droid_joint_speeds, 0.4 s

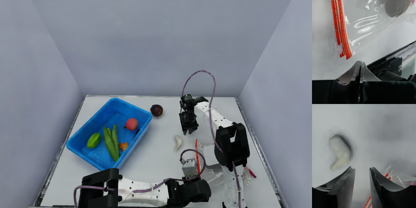R joints 19 124 105 -60 0 8, 410 -165 74, 18 6 -98, 18 -98 -3, 24. L joints -82 114 74 -4 -23 -76, 110 -205 75, 48 -59 -65, -11 -77 63, 3. Camera -81 -7 864, 66 2 -75, 2 -100 -1

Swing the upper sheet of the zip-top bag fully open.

[-0.14, 0.10, 0.24, -0.24, 0.01, 0.22, 0.74, 0.00, 0.00, 0.00, 0.00, 0.00, 0.00, 0.96]
